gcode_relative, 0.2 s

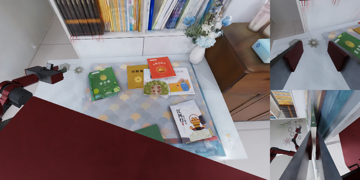R 155 -116 51, 49 83 -27, -15 -23 -96, 5. L 433 610 142, 85 3 -52, 4 -100 0, 50. Base. Head 19 57. Camera 91 18 725, 51 18 -84, 33 -94 0

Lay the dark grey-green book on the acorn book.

T1 G91 G1 X14.3 Y12.2 Z24.2 A-0.7 B0.5 C0.3 S0.0
T2 G91 G1 X0.0 Y0.0 Z0.0 A0.0 B0.0 C0.0 S50.7
